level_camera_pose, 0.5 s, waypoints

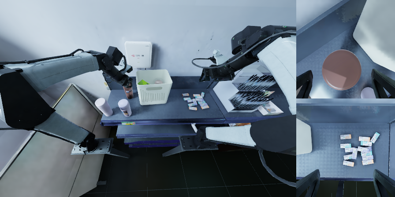R 340 296 364, -2 91 42, 100 0 5, 84. L -147 391 430, 23 89 39, 85 1 -53, 87. Camera 553, 1 79 61, 100 -2 0
R585574341498591542600500505084 L463598357523589539585501447087

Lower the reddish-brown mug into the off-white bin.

R585574341497591542600501505084 L464604359522591536585501447088
